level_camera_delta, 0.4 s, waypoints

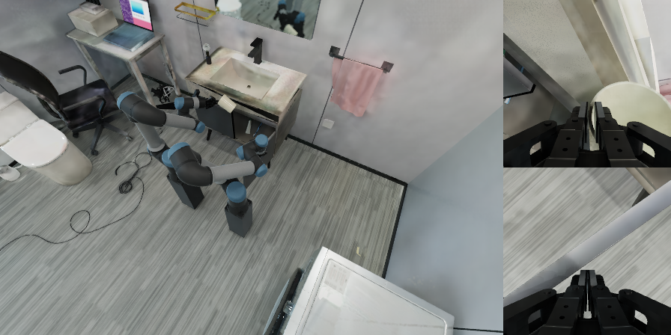R 39 1349 925, -7 97 24, 95 0 31, 1. L -247 1184 1297, 81 37 44, 46 -88 -10, 7. Camera 1674, 0 85 53, 100 0 0

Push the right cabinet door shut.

R406502605501533500499 L489472485456491451494
